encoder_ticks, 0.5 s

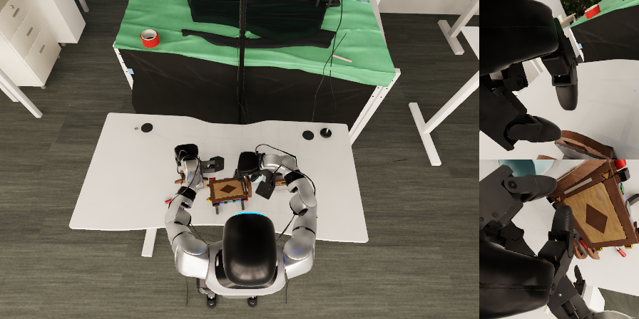R joints -67 -28 47 47 -32 -60 20, 325 -20 178, 4 -2 -100, -6 100 -2, 19, tips 4 70 130, 2 97 125, -44 44 62. L joints -46 30 -33 29 55 35 -25, 409 201 144, 3 23 -97, -100 -4 -4, 21, tips 17 -67 129, 16 -92 131, -33 -36 59. Camera -133 37 1129, 50 -3 -87, -1 -100 2
1282,1731,2587,2582,1681,1365,2276,19,4,70,130,2,97,125,-44,44,62,1521,2391,1673,2382,2677,2445,1767,21,17,-67,129,16,-92,131,-33,-36,59

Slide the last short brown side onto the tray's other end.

1282,1731,2587,2582,1681,1365,2276,25,4,70,130,2,97,125,-44,44,62,1520,2355,1669,2474,2679,2433,1836,28,17,-67,129,16,-91,131,-33,-36,59
